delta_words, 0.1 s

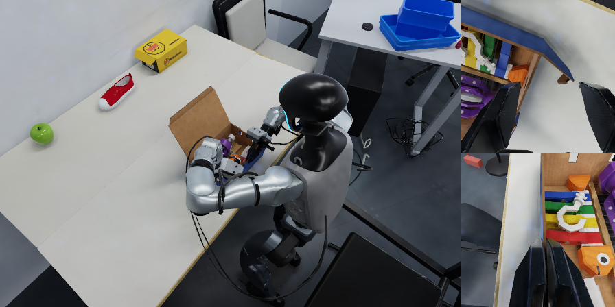R 66 893 627, -51 55 -66, -77 4 63, 3. L -47 863 520, 3 100 -2, -29 -1 -96, 54. Camera 958, 0 81 59, 100 0 0

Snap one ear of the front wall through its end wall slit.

R right 1 down 2 away 1 tipaway 1 tipright 1 close 3 L right 3 down 1 tipaway 1 ccw 10 tipleft 1 open 7
